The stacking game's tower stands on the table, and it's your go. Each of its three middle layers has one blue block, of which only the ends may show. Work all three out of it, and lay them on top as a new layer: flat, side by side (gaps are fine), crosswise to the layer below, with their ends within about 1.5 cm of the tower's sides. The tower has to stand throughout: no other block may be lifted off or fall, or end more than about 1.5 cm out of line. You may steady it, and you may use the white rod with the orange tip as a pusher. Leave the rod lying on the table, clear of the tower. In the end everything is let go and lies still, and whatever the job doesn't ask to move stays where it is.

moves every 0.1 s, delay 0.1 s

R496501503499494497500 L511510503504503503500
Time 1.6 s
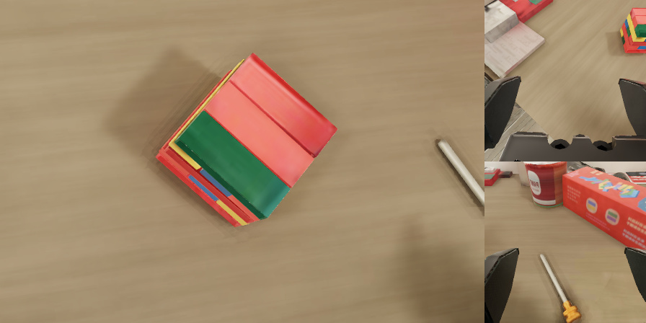C571 R622636260480530593598505519082e601644196 L470617272556557560574498433082e464607206

R491502505498489494500 L522520506508505507500
R490502506498487493500 L528523506509508508500
R489502506498486493500e513489492 L531525507509509509500
R489502507498485493500e516486491 L532526507510509510500
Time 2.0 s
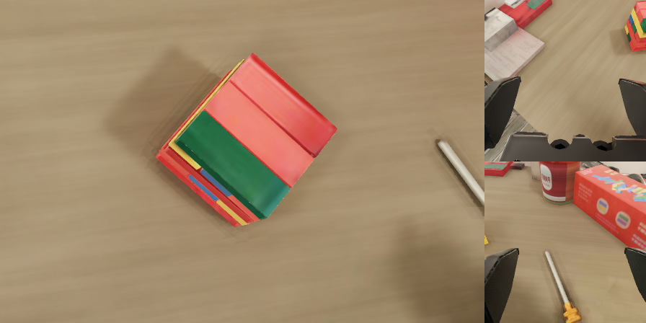C571 R620637262472535589595498531082e604642195 L477624274555555563570510430082e465613204

R487501507499485494500 L530525507509508509500
R487500507500484495493 L531525506509508510500
R488501506500483494493 L532526506510508510500
R490500506500485494500e515485499 L528523505510508509500
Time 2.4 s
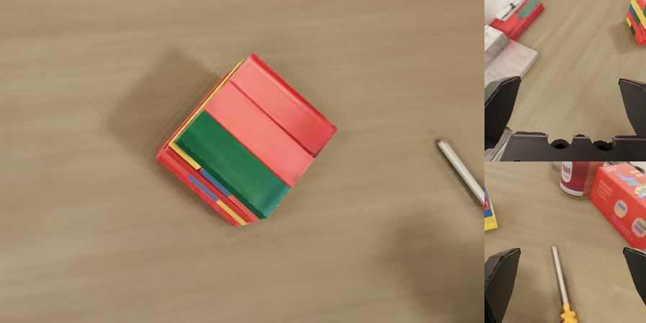C571 R616638264458540582587492549076e609638194 L487633276554553565563525427082e468619202

R490500506499485493500e517482499 L530522504511509510500
R487500507499482492500 L533523503513509511500
R490499506500486495500 L527517501510507509500
R490500505499485494495 L529516500511508509500e504503496
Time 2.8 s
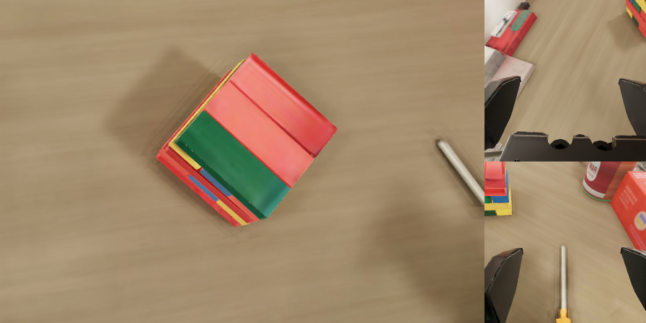C571 R612639266447546572575485564076e614632195 L496640278554550568554542427082e470624200

R490500505498483492495e516480508 L532517499513509511500e503503496
R489501507498480490495e518476512 L538519496516510512500
R488501507498479491500 L539517495517510512500
R487500508499479492500 L539515493517511512500
